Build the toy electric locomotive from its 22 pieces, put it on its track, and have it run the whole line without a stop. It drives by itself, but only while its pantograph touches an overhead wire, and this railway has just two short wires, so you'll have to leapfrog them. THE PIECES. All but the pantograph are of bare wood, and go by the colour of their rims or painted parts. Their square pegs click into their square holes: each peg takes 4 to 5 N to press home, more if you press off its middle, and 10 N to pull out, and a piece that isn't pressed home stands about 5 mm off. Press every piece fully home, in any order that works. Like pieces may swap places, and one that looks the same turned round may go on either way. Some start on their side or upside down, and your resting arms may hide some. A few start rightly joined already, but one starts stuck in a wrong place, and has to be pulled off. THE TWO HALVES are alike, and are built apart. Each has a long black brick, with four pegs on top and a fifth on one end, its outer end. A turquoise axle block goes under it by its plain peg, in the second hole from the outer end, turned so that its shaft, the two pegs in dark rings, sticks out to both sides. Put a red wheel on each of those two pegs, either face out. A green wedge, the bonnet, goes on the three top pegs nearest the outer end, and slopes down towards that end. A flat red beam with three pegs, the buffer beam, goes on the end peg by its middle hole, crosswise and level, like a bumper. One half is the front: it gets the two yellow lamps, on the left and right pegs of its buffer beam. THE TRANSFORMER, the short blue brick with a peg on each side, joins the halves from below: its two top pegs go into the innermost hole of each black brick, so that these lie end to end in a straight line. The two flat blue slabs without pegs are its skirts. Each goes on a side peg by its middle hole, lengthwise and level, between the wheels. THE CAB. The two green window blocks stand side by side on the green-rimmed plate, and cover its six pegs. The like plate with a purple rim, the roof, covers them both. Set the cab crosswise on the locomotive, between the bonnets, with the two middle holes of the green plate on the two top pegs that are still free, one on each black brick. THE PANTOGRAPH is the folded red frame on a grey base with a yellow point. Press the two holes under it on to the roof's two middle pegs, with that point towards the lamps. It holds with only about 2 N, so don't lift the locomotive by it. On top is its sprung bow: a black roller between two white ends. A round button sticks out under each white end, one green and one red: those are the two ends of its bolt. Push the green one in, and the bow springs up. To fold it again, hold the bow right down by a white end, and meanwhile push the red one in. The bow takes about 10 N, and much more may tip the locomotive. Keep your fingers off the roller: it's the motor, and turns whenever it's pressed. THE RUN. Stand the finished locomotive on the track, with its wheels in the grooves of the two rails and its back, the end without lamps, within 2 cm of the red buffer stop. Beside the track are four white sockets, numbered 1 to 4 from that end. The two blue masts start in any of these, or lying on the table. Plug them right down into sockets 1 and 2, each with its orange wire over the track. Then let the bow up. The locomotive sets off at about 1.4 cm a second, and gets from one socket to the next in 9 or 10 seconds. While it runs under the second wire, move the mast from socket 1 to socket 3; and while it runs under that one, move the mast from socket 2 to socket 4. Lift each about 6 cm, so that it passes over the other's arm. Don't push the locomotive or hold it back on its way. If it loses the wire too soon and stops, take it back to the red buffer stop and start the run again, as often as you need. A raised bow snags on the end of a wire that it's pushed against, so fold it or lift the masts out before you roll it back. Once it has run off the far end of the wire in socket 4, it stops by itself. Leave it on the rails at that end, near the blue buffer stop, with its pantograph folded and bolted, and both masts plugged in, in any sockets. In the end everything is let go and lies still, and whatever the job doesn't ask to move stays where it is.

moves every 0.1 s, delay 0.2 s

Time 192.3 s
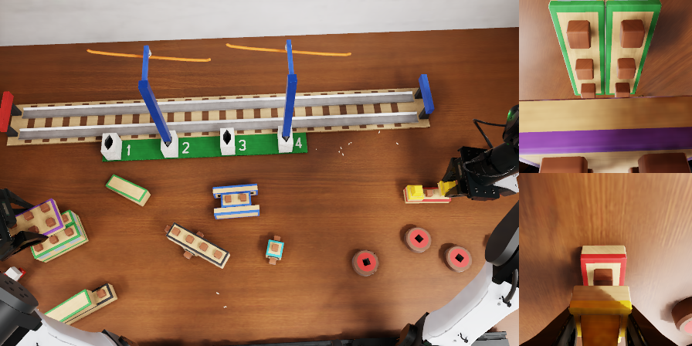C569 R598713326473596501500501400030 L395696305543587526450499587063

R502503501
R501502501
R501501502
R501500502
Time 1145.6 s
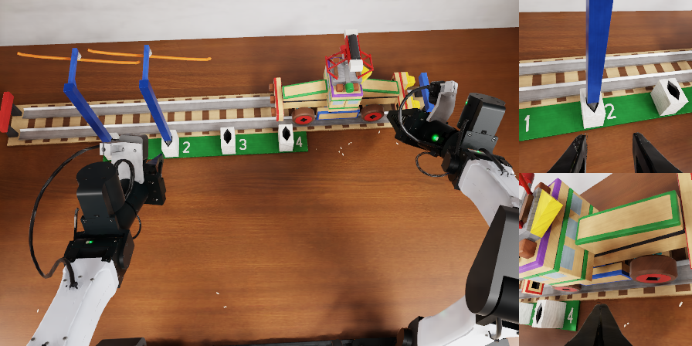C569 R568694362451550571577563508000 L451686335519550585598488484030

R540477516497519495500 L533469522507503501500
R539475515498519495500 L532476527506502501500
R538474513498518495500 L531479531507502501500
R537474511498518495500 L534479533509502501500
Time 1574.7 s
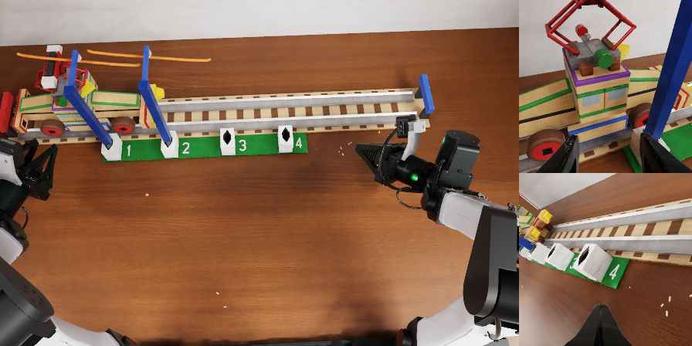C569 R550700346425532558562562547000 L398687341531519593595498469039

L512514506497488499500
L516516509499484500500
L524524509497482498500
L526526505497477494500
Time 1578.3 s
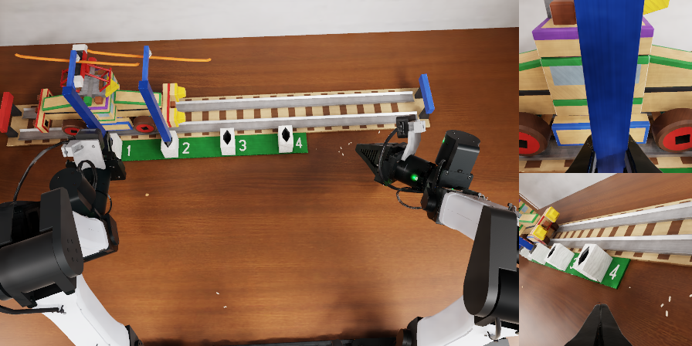C569 R550700346425532558562562547000 L418704355496519598600500504016

L499490504504500500490
L499490504504500500490
L499490504503500500490
L500490504503500500490
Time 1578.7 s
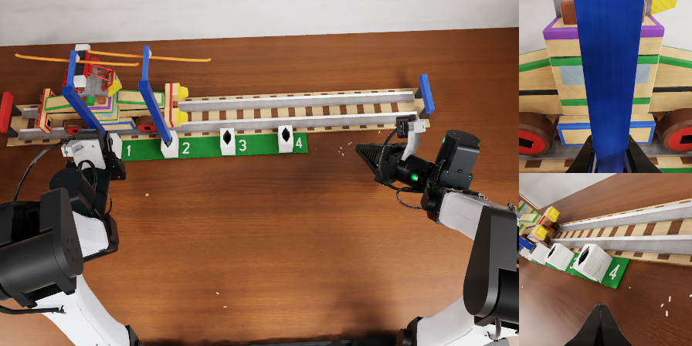C569 R550700346425532558562562547000 L418703355496520598600500504016

L499490505504500500490
L499490504504500500490
L499490504503500500490
L499490504503500500490
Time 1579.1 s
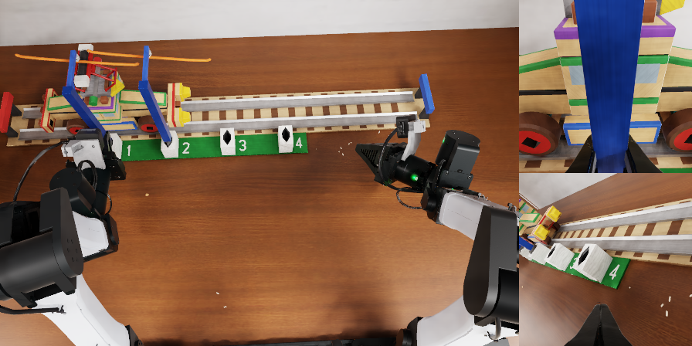C569 R550700346425532558562562547000 L418703355496520598600500504016

L499490504503500500490
L499490505504500500490
L500490504504500500490
L499490504503500500490
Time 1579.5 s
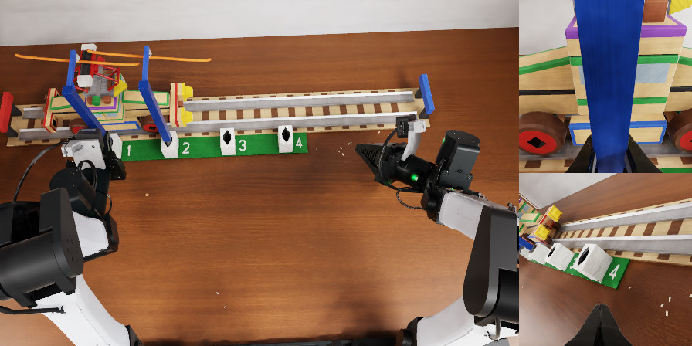C569 R550700346425532558562562547000 L418703355496520598600500504016

L499490504503500500490
L500492502
L501494500502501500490
L501496498501501500490
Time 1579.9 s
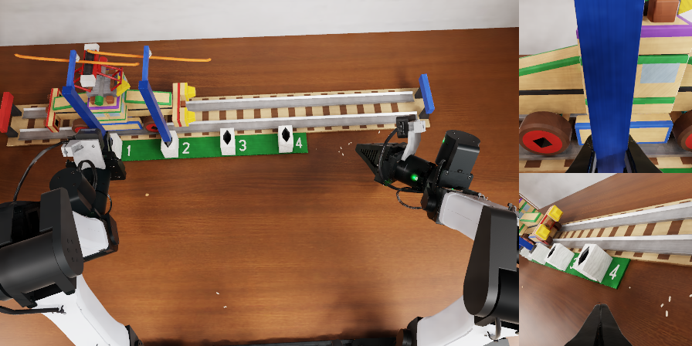C569 R550700346425532558562562547000 L418703355496520598600500504016

L501496498
L501495498
L501495498
L501495498
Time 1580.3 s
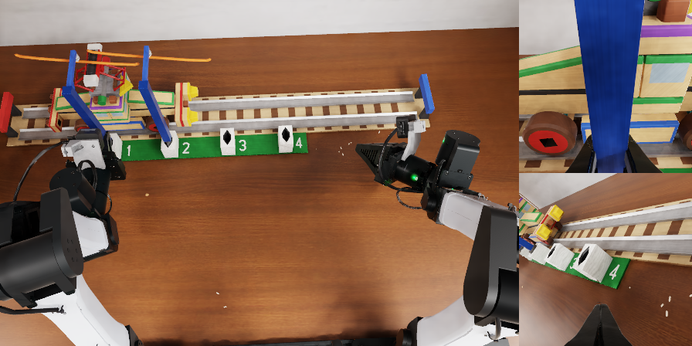C569 R550700346425532558562562547000 L418703355496520598600500504016

L501495498
L501495498
L501495498
L501495498
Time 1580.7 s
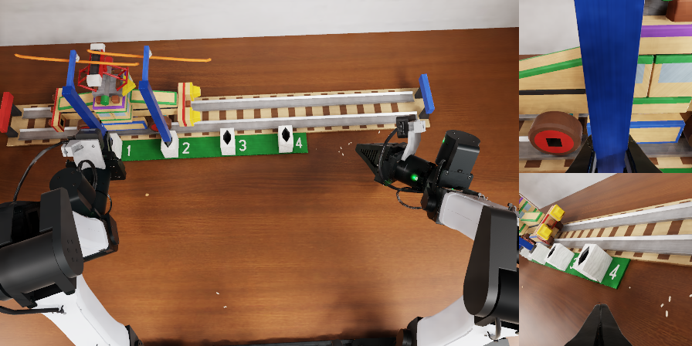C569 R550700346425532558562562547000 L418703355496520598600500504016

L502496499
L502496499
L502496499
L502496499
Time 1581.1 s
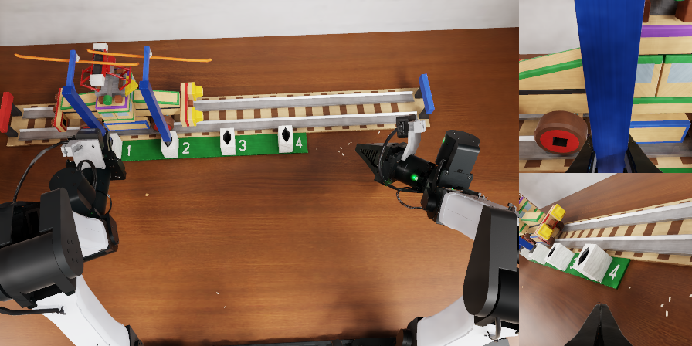C569 R550700346425532558562562547000 L418703355496520598600500504016

L502496499
L502496499
L502496499
L502496499
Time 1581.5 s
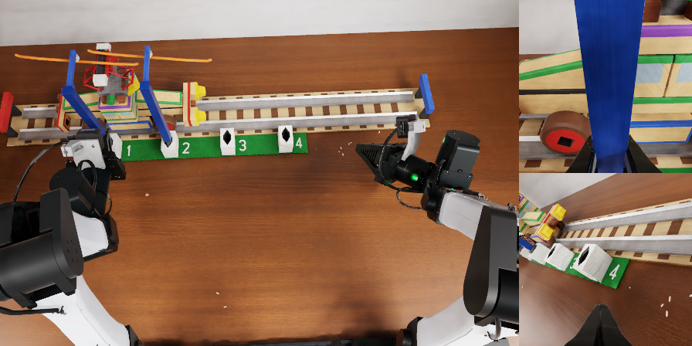C569 R550700346425532558562562547000 L418703355496520598600500504016

L502496499
L502496499
L502496499
L502497499
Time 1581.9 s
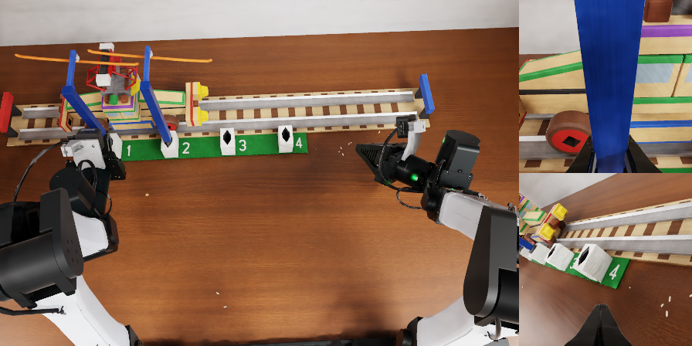C569 R550700346425532558562562547000 L418703355496520598600500504016

L502497499
L502497499
L499472503508501504490
L496447507516500507490
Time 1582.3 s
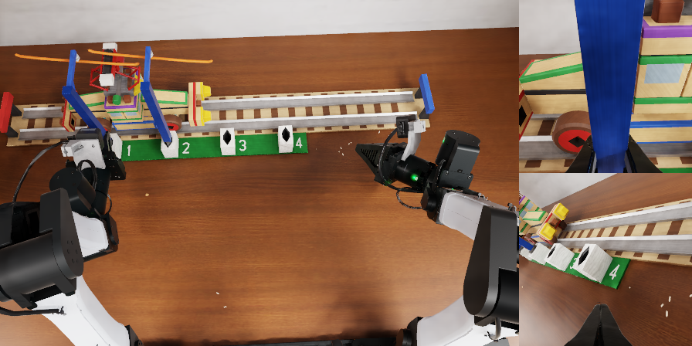C569 R550700346425532558562562547000 L418703355496520598600500504016

L497433506517500507490
L497425506516500507490
L497428506516500507490
L497440505513500506490
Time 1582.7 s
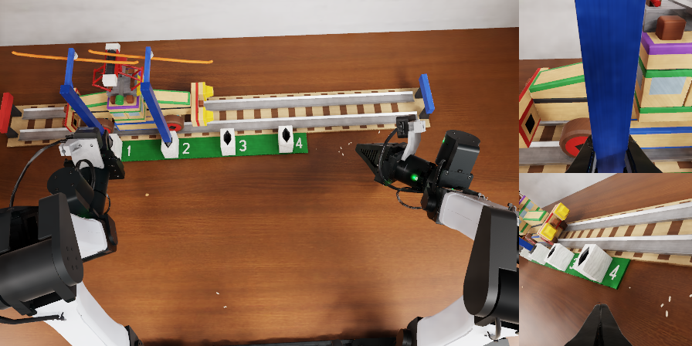C569 R550700346425532558562562547000 L418699355496518598600501503016

L495468502504498503490
L493491503496497500490
L491494505495496500490
L501496497496495500490
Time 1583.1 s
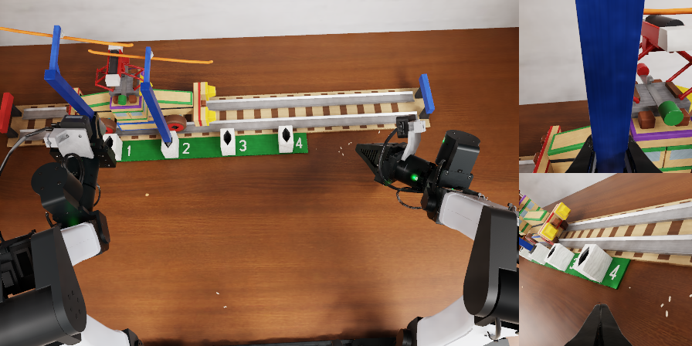C569 R550700346425532558562562547000 L420681354500507600600504500016

L510498490496495500490
L510500489497494500490
L517506490497494500490
L521507491496493500490
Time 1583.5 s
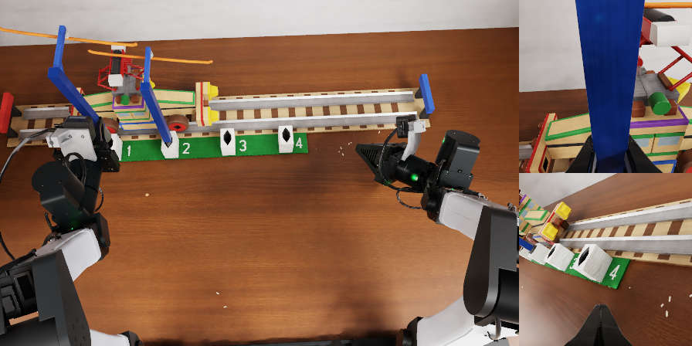C569 R550700346425532558562562547000 L424680350501513599600501499016

L522507491496492500490
L524502494498492501490
L523500498500491501490
L520503499499490501490
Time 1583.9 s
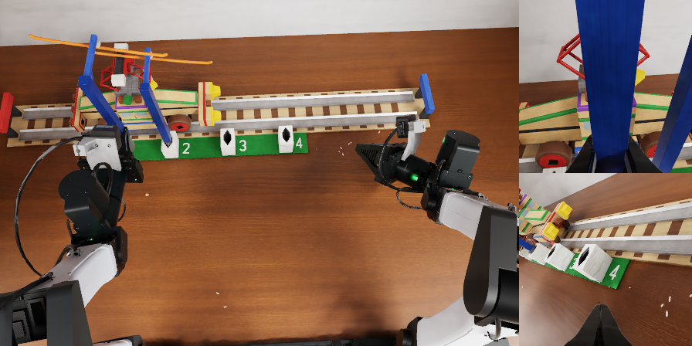C569 R550700346425532558562562547000 L437681346504516599600500496016

L520503503499489500490
L520499508500488500490
L522496511501488500490
L522495515501488501490
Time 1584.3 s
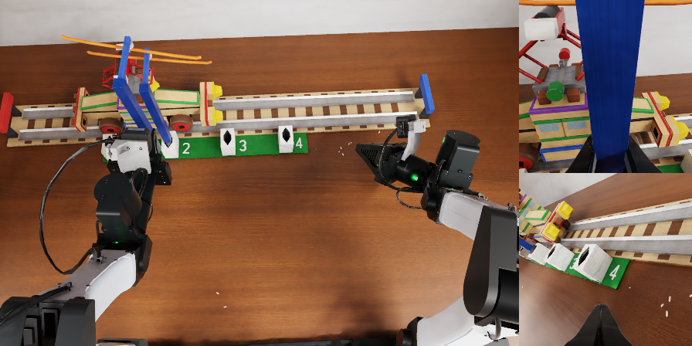C569 R550700346425532558562562547000 L450680345506516599600500494016

L523495520501488501490
L522496522501488501490
L523499524502488500490
L524500526503488499490
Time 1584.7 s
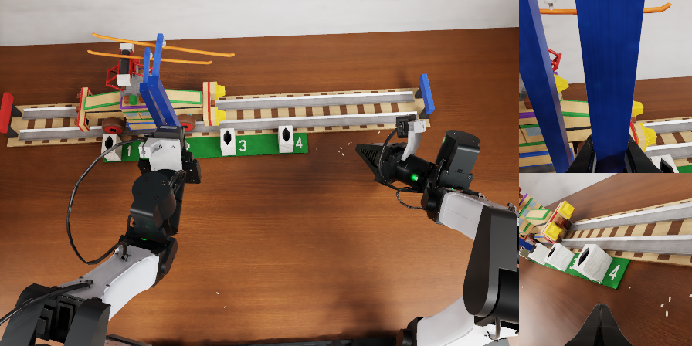C569 R550700346425532558562562547000 L464679346506515599600499494016

L523500527503489499490
L521503530504489499490
L520506534505489499490
L514510531503490499490
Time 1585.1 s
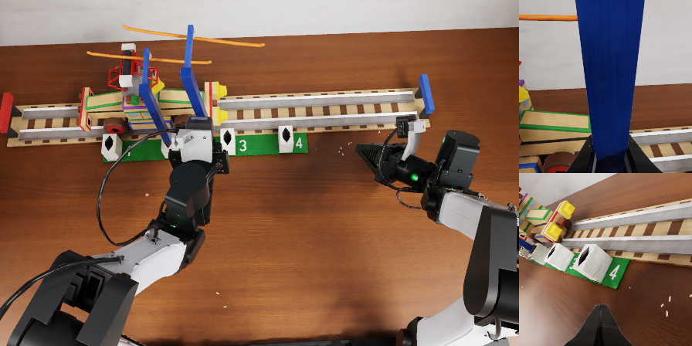C569 R550700346425532558562562547000 L476679351505512599600497495016

L510513525501491500490
L503510519501491500490
L500507517502491500490
L495519509497492503490
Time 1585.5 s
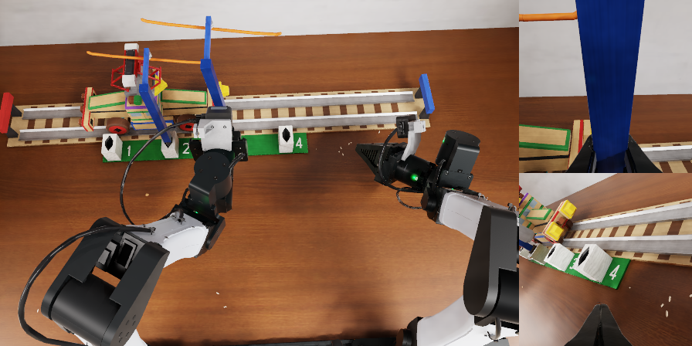C569 R550700346425532558562562547000 L483680357503509600600495497016

L491533502493492506490
L490537501491492507490
L490539500491493507490
L490540499491493507490
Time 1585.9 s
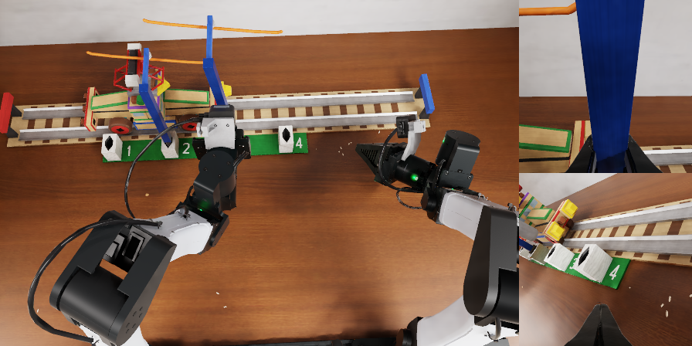C569 R550700346425532558562562547000 L484682358502509600600495499016

L490539498491493507490
L489539498491493507490
L489539497491493507490
L491533500492494507490
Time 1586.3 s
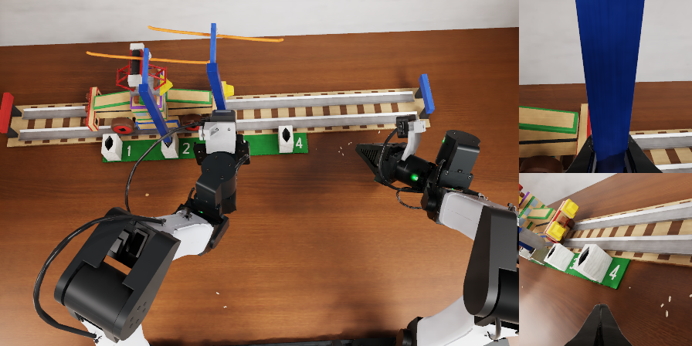C569 R550700346425532558562562547000 L483687357501514599600498499016

L492527502494494506490
L491536499493494506490
L489549495492495507490
L489549494492495507490
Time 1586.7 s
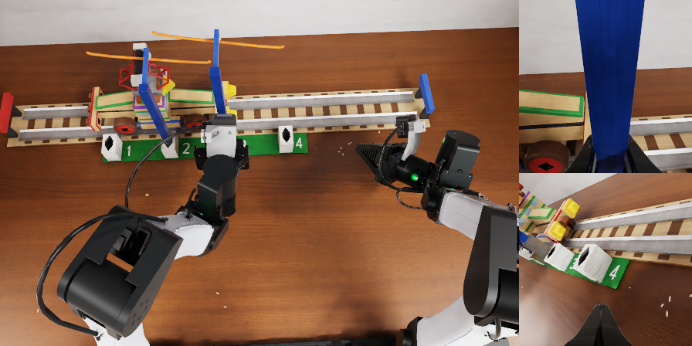C569 R550700346425532558562562547000 L483692356501518598600500499016

L488559491488495510490
L487573489483496512490
L487572489483496512490
L486576487481496513490
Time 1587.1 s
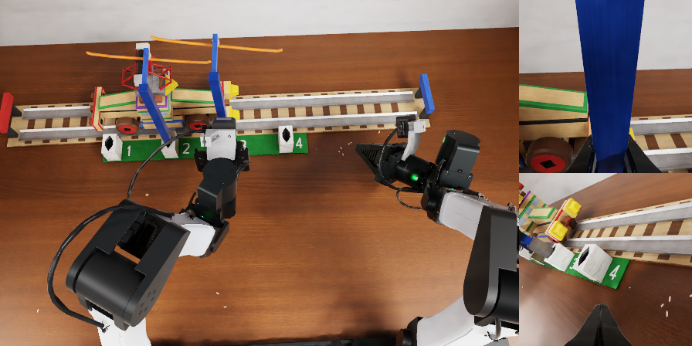C569 R550700346425532558562562547000 L483693357501516599600498500016

L487575486480497514490
L487573486480497514490
L487571485481497513490
L487571485481497513490
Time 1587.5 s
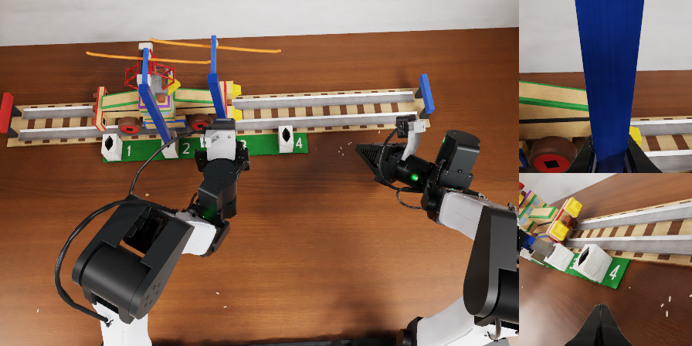C569 R550700346425532558562562547000 L483694357500515599600498500016

L487571485481497513490
L487572485481497514490
L487572485481497514490
L487572485480497514490
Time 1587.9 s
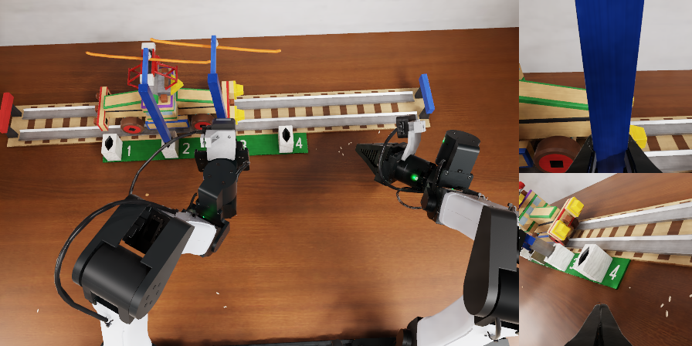C569 R550700346425532558562562547000 L482695357500515599600498500016

L487571485480497513490
L487570485481497513490
L487570485481497513490
L487570485481497514490
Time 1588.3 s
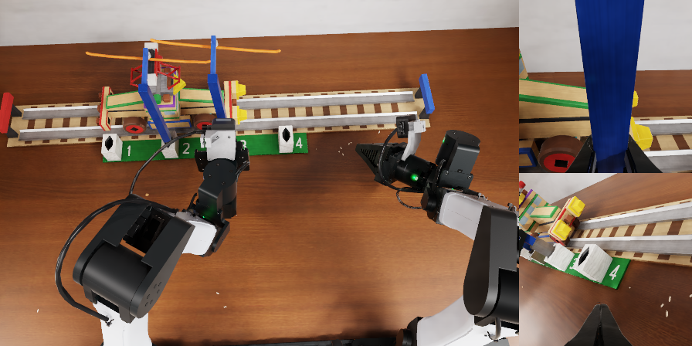C569 R550700346425532558562562547000 L482695357500515599600498500016

L487570485481497514490
L500500500500500500490
hold
L500504500
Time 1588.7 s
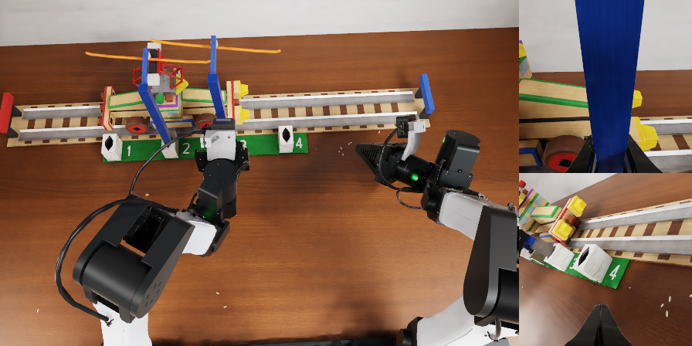C569 R550700346425532558562562547000 L482695357500515599600498500016

L500505499
L500505499
L500505499
L500505499
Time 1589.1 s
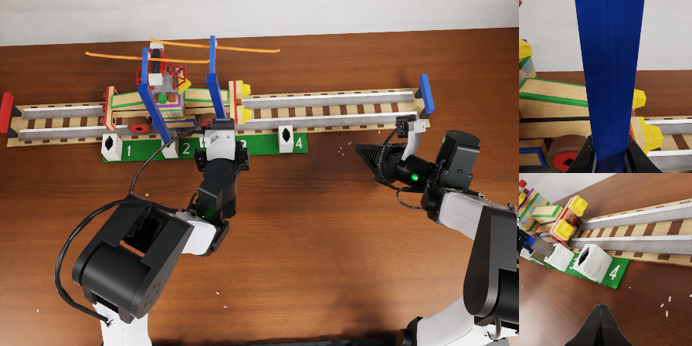C569 R550700346425532558562562547000 L482695357500515599600497500016

L500505499
L500505499
L500505499
L500505499
